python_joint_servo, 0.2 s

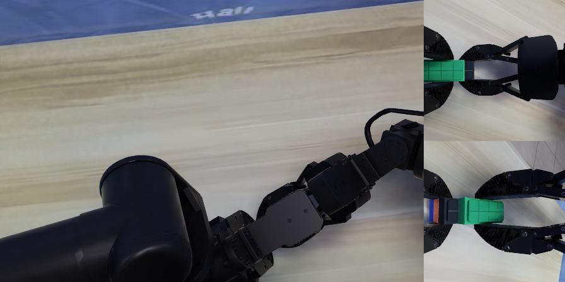R joints -4 -43 49 -82 7 -18 52, 175 -91 38, -23 71 -66, 95 30 0, 31. L joints -38 25 -88 -115 71 67 40, 165 -55 97, 10 -32 -94, -96 -28 0, 31. Camera 154 7 972, 18 -5 -98, -25 -97 0
right.servo_j([-0.067, -0.755, 0.856, -1.431, 0.126, -0.321, 0.904])
right.gripper.move(0.031)
left.servo_j([-0.661, 0.442, -1.529, -2.012, 1.245, 1.173, 0.707])
left.gripper.move(0.031)

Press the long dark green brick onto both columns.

right.servo_j([-0.067, -0.755, 0.856, -1.431, 0.125, -0.321, 0.904])
right.gripper.move(0.049)
left.servo_j([-0.661, 0.444, -1.530, -2.013, 1.243, 1.172, 0.704])
left.gripper.move(0.049)
